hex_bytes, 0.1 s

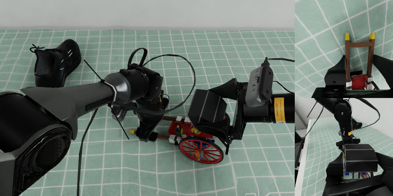R 139 421 313, -82 47 32, 37 1 93, 97. L 24 556 354, 15 98 13, 32 -18 93, 73. Camera 577, 0 77 63, 100 -1 0

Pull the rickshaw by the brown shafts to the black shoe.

7FA7FF7FE80080080014A8008008008008008004CD
